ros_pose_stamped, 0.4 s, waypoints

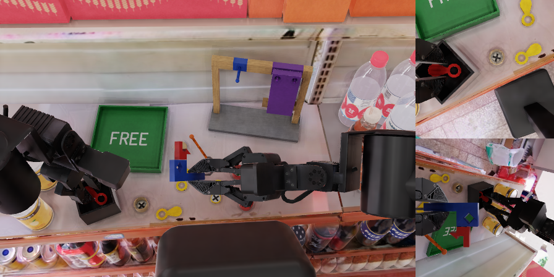R 318 49 137, 22 84 -50, 90 1 43, 14. L 320 276 60, 1 0 -100, -93 37 -1, 21. Camera 1 -2 852, 49 4 -87, 2 -100 -4
right_pose: {position: {x: 0.3175, y: 0.0489, z: 0.1371}, orientation: {x: -0.529, y: -0.685, z: -0.461, w: 0.194}}
right_gripper: {position: 0.0141}
left_pose: {position: {x: 0.3199, y: 0.2758, z: 0.0602}, orientation: {x: -0.560, y: 0.828, z: -0.003, w: 0.003}}
left_gripper: {position: 0.0207}

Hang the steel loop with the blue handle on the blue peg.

right_pose: {position: {x: 0.3176, y: 0.0488, z: 0.1370}, orientation: {x: -0.529, y: -0.685, z: -0.462, w: 0.194}}
right_gripper: {position: 0.0004}
left_pose: {position: {x: 0.3184, y: 0.2763, z: 0.0550}, orientation: {x: -0.560, y: 0.828, z: -0.001, w: 0.002}}
left_gripper: {position: 0.0357}
